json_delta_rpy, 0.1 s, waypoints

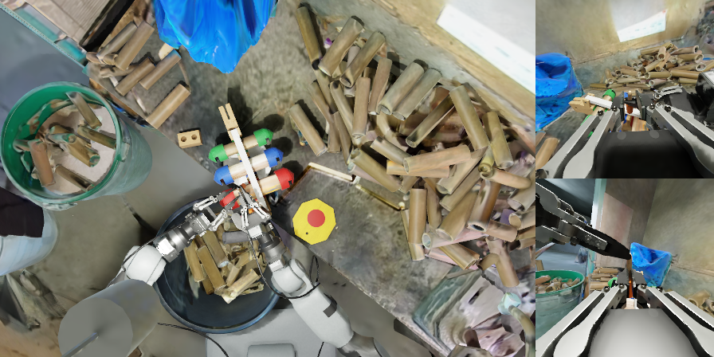R 575 74 273, 89 43 17, 40 -89 21, 8. L 559 87 302, 60 -76 -24, -80 -59 -11, 20. Camera 518 -3 1321, 8 0 -100, -2 -100 0

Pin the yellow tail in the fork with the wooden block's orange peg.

{"right": {"rotation": {"roll": 0.0, "pitch": 0.1, "yaw": -0.5}, "grip": 0.00}, "left": {"position": {"x": -11.6, "y": 16.3, "z": 10.0}, "rotation": {"roll": -4.5, "pitch": 5.9, "yaw": 3.2}, "grip": 0.29}}
